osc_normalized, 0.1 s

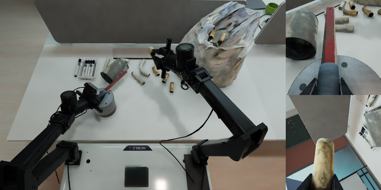R 374 -74 331, 73 60 -32, -45 8 -89, 22. L 280 183 133, 72 -55 -41, -62 -78 -4, 26. Camera -158 -18 879, 51 -1 -86, 0 -100 1

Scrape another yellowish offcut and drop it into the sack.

[0.053, -0.125, 0.093, -0.200, -0.121, -0.039, 1.00, 0.000, 0.000, 0.000, 0.000, 0.000, 0.000, 1.00]
